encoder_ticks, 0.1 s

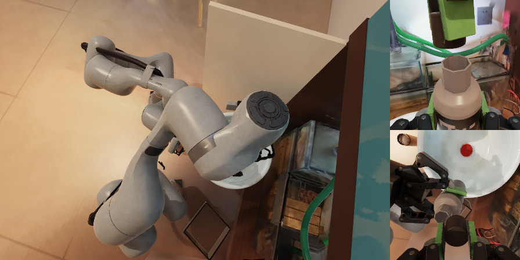R joints 38 -30 -7 -86 -5 56 -53, 257 -197 678, 1 0 -100, 99 -13 1, 31. L joints 0 -59 -50 -144 36 186 -75, 255 -203 581, 84 -54 -6, -54 -84 -1, 50. Camera 137 -314 1310, 1 30 -95, 100 -5 0
2475,1706,1967,1073,1992,2685,1442,31,2043,1377,1475,409,2453,4159,1190,50

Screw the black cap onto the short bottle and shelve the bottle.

2472,1712,1970,1081,1996,2681,1449,0,2046,1403,1478,415,2470,4165,1182,9
